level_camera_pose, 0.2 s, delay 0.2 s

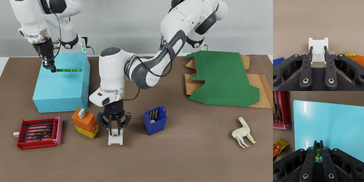R -366 694 625, 1 100 -8, -18 8 98, 11. L -75 782 359, 1 90 -44, -100 1 0, 31. Camera 889, 2 81 59, 100 -2 0
R408674406501600492482508598011 L481696340501590456400501500031

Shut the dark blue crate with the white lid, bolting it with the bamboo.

R422674396505599486481515597000 L482680341498591458400500505000
